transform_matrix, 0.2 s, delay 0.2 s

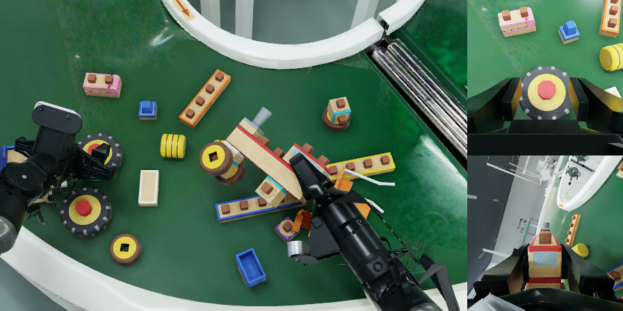R 419 1 165, 75 65 -9, 18 -33 -93, 31. L 422 354 84, 70 -9 -70, -13 -99 -1, 50. Camera 10 22 1019, 42 9 -90, 20 -98 0
right matrix: 0.636 0.177 0.751 0.419 -0.682 -0.327 0.655 0.001 0.361 -0.928 -0.088 0.165; gripper: 0.031
left matrix: 0.698 -0.131 0.704 0.422 -0.097 -0.991 -0.088 0.354 0.710 -0.007 -0.704 0.084; gripper: 0.050

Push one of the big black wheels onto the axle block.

right gripper: 0.000
left matrix: 0.708 -0.153 0.689 0.425 -0.104 -0.988 -0.113 0.345 0.698 0.008 -0.716 0.053; gripper: 0.051
